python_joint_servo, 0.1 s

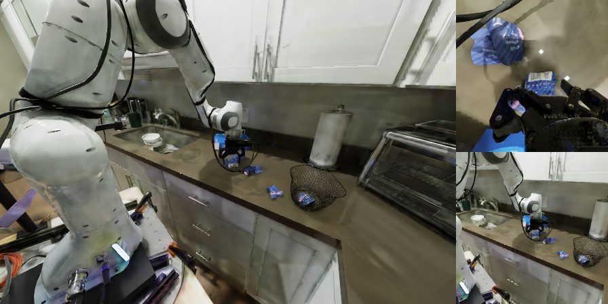R joints 8 30 0 -118 0 146 -50, 576 75 12, -3 -1 -100, -85 53 2, 88. Camera 50 -420 448, 63 63 -45, 71 -71 1
arm.servo_j([0.134, 0.516, -0.004, -2.058, 0.009, 2.544, -0.873])
arm.gripper.move(0.088)

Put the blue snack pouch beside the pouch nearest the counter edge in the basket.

arm.servo_j([0.129, 0.539, 0.002, -2.064, 0.017, 2.600, -0.873])
arm.gripper.move(0.084)
